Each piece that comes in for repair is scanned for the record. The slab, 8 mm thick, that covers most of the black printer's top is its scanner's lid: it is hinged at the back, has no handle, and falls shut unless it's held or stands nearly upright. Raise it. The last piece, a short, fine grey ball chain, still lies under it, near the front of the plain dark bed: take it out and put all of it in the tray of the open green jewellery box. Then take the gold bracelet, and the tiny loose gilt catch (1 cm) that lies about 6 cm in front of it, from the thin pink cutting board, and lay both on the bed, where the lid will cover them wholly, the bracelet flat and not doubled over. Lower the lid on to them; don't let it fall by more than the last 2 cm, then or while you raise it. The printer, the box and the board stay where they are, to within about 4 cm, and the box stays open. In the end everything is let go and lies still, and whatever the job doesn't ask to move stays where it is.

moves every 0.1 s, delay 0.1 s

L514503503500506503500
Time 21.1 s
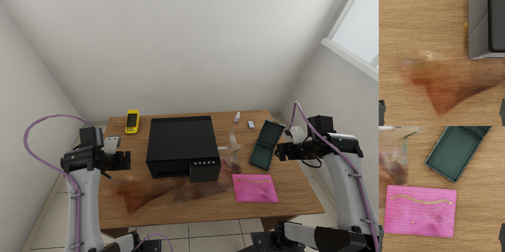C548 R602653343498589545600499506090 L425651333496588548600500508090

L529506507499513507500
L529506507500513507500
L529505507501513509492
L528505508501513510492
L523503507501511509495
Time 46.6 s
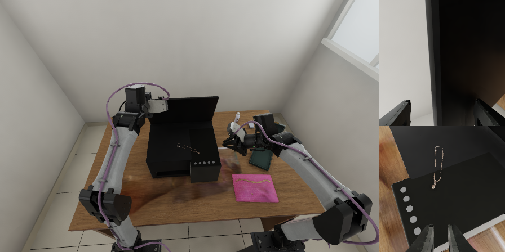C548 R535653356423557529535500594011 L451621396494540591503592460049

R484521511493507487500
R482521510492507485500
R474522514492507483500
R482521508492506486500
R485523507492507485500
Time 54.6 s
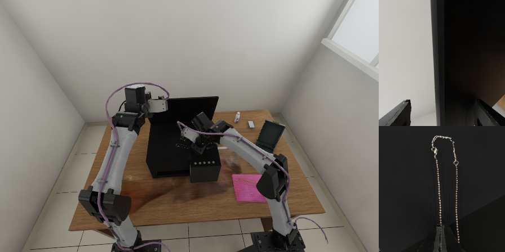C548 R500676366454586521541500591000 L451620396494540592504592460049

R507491496
R507492497
R505491498
R505491499
R504492500
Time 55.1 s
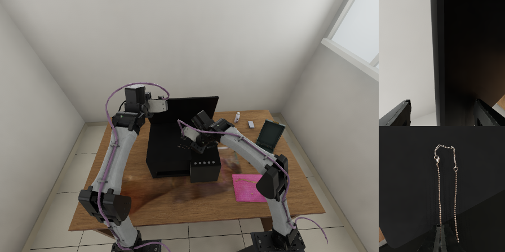C548 R501675365455587520541500591000 L451620396494540592504592460049

R503494500
R502496500
R501498500
hold
hold
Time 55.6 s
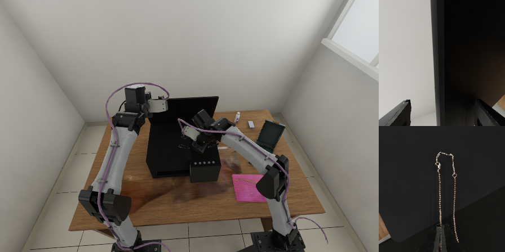C548 R501673364455587520541500591000 L451620396494540592504592460049

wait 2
R515489501501502502500
R530478501501505503500
R544469501502507505500
R550457502504509507500
R547457499505506507500
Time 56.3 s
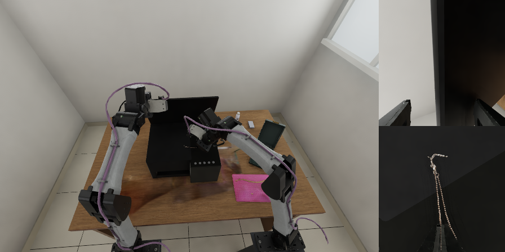C548 R510670366456587523547501588000 L451620396494540592504592460049

R540464497504504506500
R533476495501501505500
R535484495499499503500
R538487494499497502500
R542486493499496501500
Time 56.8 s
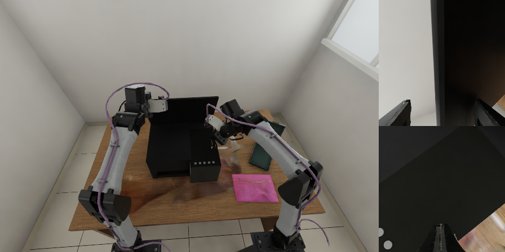C548 R527659369454583531555500584000 L451620396494540592504592460049

R529487490500495501500
R528491491500495502500
R530494493500495502500
R535496495500495502500
R540500498500496502500
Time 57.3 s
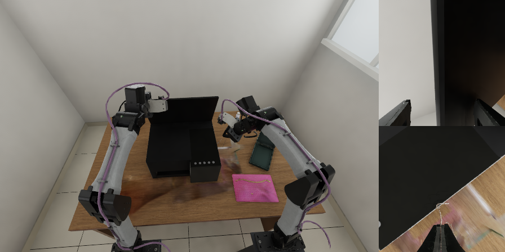C548 R544657371455584530556500583000 L451620396494540592504592460049

R539504498500495502500
R537506498500494502500
R536507499501493502500
R535508500501493503500
R535511500501493503500
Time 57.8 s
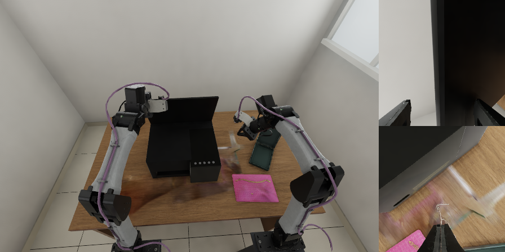C548 R560660375455584531557500582000 L451620396494540592504592460049

R520508498500494503500
R519512499499494502500
R521516500498493502500
R528523502497493501500
R534528504495493498500
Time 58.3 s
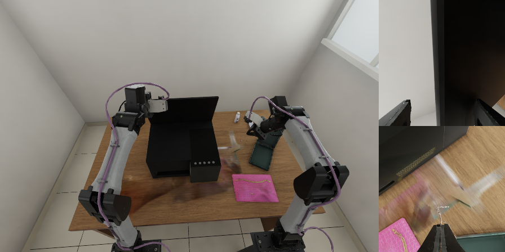C548 R575663378455584531555498584000 L451620396494540592503592460049

R533530504494491495500
R530528504494489493500
R531527503494489491500
R533529501493489489500
R534531500492489488500
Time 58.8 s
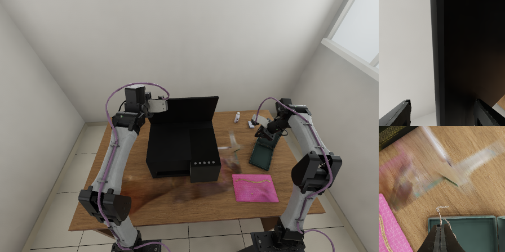C548 R589674383461589523548498588000 L451620396494540592503592461049

R524523497494491492500
R524524497493492492500
R527525497493492491500
R530528500493492490500
R525526497493493492500
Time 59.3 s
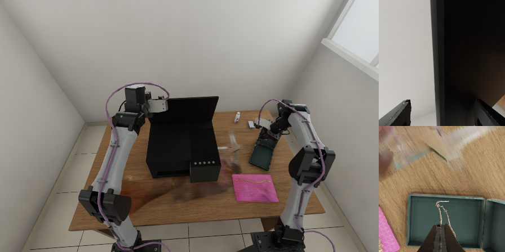C548 R598682386470594517541497591000 L451620396494540592503592461049

R522523496493493493500
R518517496494494494500
R517515497494494495500
R515515495494495496500
R513515494493496497500
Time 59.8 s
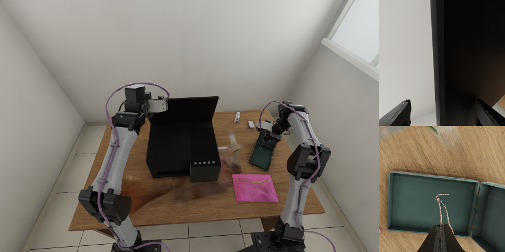C548 R606689388479597512536496593000 L451620396494540592503592461049

R510513492494496497500
R509511493494496498500
R508511492494497498500
R508512493494497499500
R508513493494497499500
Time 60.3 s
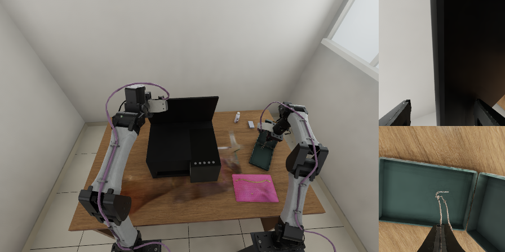C548 R610692389483598510533497594000 L451620396494540592503592461049

R505510493495498500500
R503507492495498500500
R501505492496498501500
R500505492496498501500
R500505492496498501500
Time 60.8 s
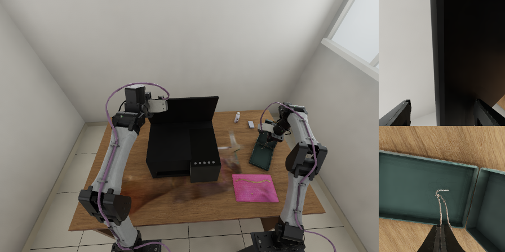C548 R611694389484598508532497595000 L451620396494540592503592461049

R500505492496499501500
R500505493496499501500
R500505494496499501500
R500504496497500501500
R500502498
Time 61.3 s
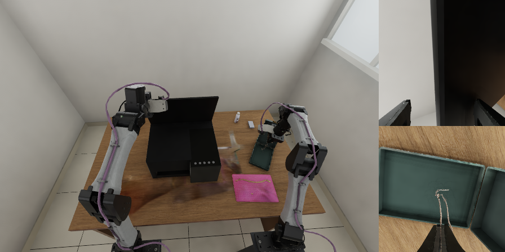C548 R611695388484599505531501595000 L451620396494540592503592461049

hold
R500497501
R500497501
R500497501
R500497501
R500497501
R500497501
R500498501
R500498501
R499510500
R498522499
R497532497
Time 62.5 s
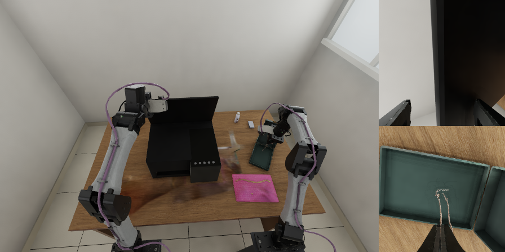C548 R611699386483599502531504595000 L451620396494540592503592461049

R497531499503500499500
R498525503506500499500
R497521505507500498500
R496521504507500498500
R496522503507500498500
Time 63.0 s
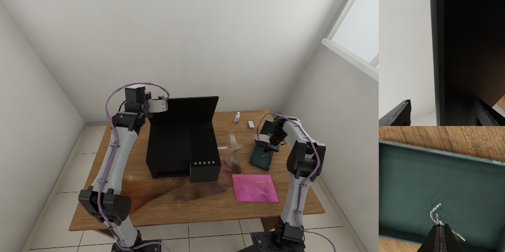C548 R611712383483598499531507595000 L451620396494540592503592461049

R496520501506500499500
R495517501506500499500
R494513500506500499500
R493511498506500499500
R494504501505500499520
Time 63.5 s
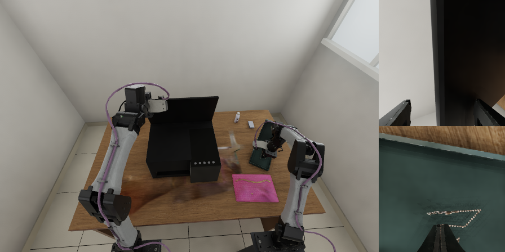C548 R610722379483598500531506595000 L451620396494540592503592461049

R495498505505500499520
R496495507505500499514
R496494504504500499500
R495495502
R495495501
